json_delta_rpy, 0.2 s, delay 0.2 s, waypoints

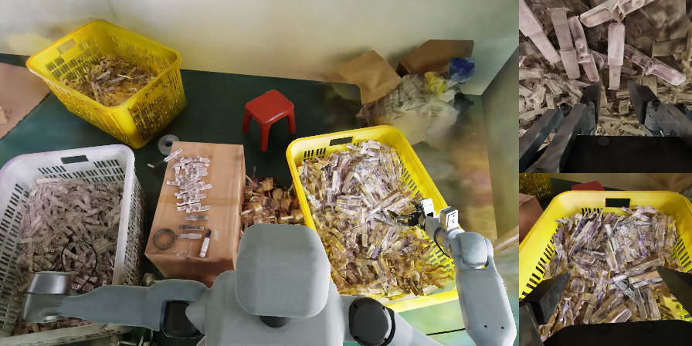R 425 -455 199, 76 30 -58, 38 -93 1, 101. L 142 862 -163, 15 38 -91, -94 35 -1, 32. Camera -145 26 1205, 57 3 -82, 5 -100 0

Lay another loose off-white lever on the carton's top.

{"left": {"position": {"x": -2.1, "y": 1.9, "z": -6.0}, "rotation": {"roll": -0.2, "pitch": 0.2, "yaw": 0.1}}}
